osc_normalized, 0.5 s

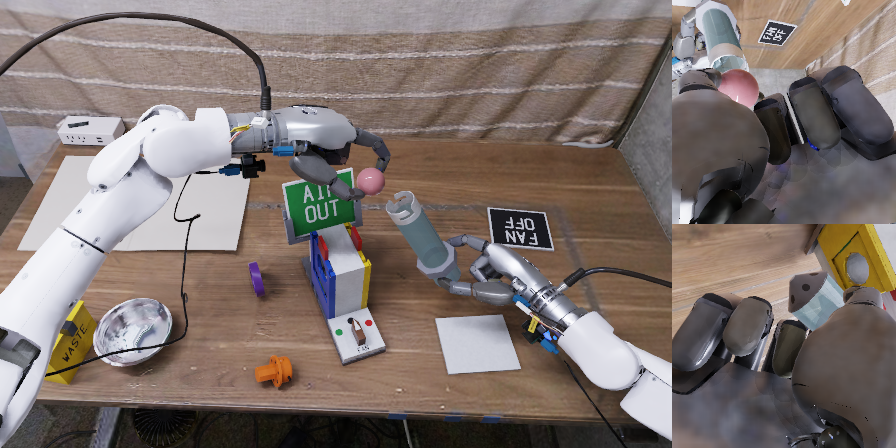R 528 -206 140, 21 91 -36, -98 22 -1, 46, tips -17 -140 238, -16 -193 238, 4 -138 136, 28 -137 128, 36 -151 114. L 551 -60 326, -9 -50 -86, 78 -58 25, 38, tips -57 145 222, -56 194 223, -24 140 124, -1 144 121, 16 150 113. Camera 27 -1 824, 66 -2 -75, -1 -100 1

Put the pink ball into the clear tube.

[-0.001, 0.002, -0.001, 0.000, 0.000, 0.000, 1.00, 0.000, 0.000, 0.000, 0.000, 0.000, 0.000, 0.000, 0.000, 0.000, 0.000, 0.000, 0.000, 0.000, 0.000, 0.000, 0.041, -0.077, 0.057, -0.020, 0.015, -0.015, 1.00, 0.000, 0.000, 0.000, 0.000, 0.000, 0.000, 0.000, 0.000, 0.000, 0.000, 0.000, 0.000, 0.000, 0.000, 0.000]
